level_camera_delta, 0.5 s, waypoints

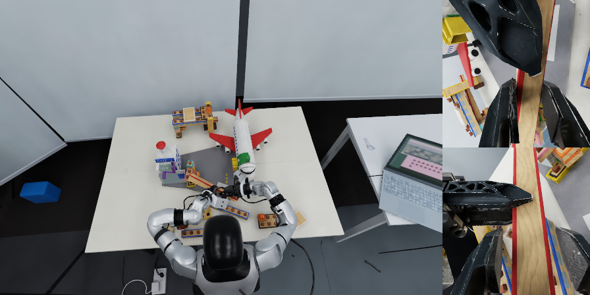R -15 1024 388, -93 35 5, 30 70 64, 51. L -53 1022 397, 30 71 63, -30 70 -64, 22. Camera 1153, -2 85 52, 100 2 0

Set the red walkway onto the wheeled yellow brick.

R542484497500500499501 L479483491509500508486
